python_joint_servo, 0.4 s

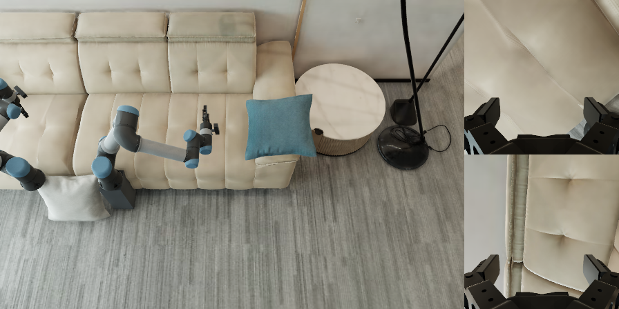R joints -271 -60 89 -69 -3 -55, 366 -869 638, 100 2 -3, -3 -9 -100, 85. L joints -204 -117 116 -89 -90 18, 326 254 680, 0 1 -100, -67 -74 0, 85. Camera -966 -1030 2673, 45 0 -89, 0 -100 0
right.servo_j([-4.737, -1.050, 1.552, -1.199, -0.053, -0.965])
right.gripper.move(0.085)
left.servo_j([-3.565, -2.046, 2.031, -1.551, -1.564, 0.315])
left.gripper.move(0.085)

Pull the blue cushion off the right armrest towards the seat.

right.servo_j([-4.904, -0.903, 1.476, -1.135, 0.159, -1.159])
